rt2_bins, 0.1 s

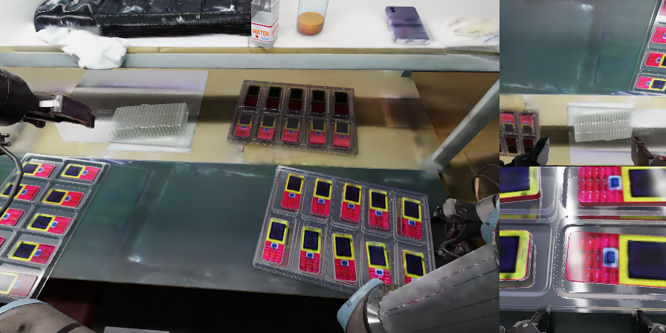R 352 -461 8, 5 25 -97, 98 -20 0, 88. L 379 363 415, 48 1 -88, 0 100 0, 88. Camera 65 -3 754, 56 7 -83, 7 -100 -4

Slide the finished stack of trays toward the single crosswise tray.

0 130 134 128 128 128 131 0 128 128 128 128 128 128 0
